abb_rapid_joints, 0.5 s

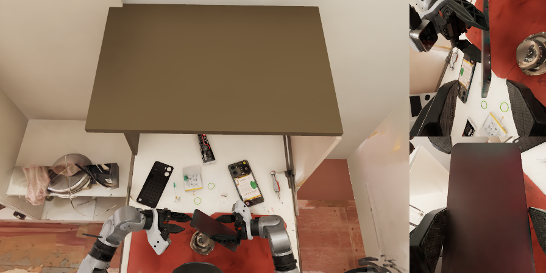R joints -26 -30 1 -10 25 62 74, 239 -41 102, 3 95 -30, 81 -20 -56, 73. L joints -36 56 -15 -9 -8 -35 -72, 235 50 158, 6 -85 -53, -42 46 -78, 43. Camera 19 -3 1126, 46 0 -89, 1 -100 1
T_ROB_R: MoveAbsJ [-26.4,-29.8,1.0,-10.3,25.5,62.2,73.5], vmax, fine, tool0;
T_ROB_R: g_MoveTo 72.9;
T_ROB_L: MoveAbsJ [-35.6,55.5,-14.6,-9.4,-8.1,-35.2,-71.8], vmax, fine, tool0;
T_ROB_L: g_MoveTo 42.5;

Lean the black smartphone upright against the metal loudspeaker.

T_ROB_R: MoveAbsJ [-26.5,-29.8,0.9,-10.3,25.5,62.4,73.4], vmax, fine, tool0;
T_ROB_R: g_MoveTo 54.5;
T_ROB_L: MoveAbsJ [-36.8,47.4,-20.7,-10.4,2.4,-31.1,-67.4], vmax, fine, tool0;
T_ROB_L: g_MoveTo 26.8;
